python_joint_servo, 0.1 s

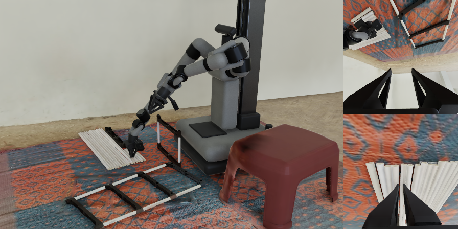R joints -32 20 -56 -60 -35 17 -52, 491 -143 24, 10 2 -99, 97 20 11, 10. L joints -87 54 -91 -120 -63 -14 -44, 437 72 371, 61 -11 -79, 17 98 0, 48. Camera 915 1701 966, -32 -88 -34, -94 34 0
right.servo_j([-0.567, 0.344, -0.977, -1.045, -0.619, 0.299, -0.901])
right.gripper.move(0.010)
left.servo_j([-1.520, 0.945, -1.584, -2.086, -1.096, -0.243, -0.767])
left.gripper.move(0.048)

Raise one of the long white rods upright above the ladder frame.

right.servo_j([-0.557, 0.330, -0.969, -1.023, -0.628, 0.291, -0.896])
right.gripper.move(0.011)
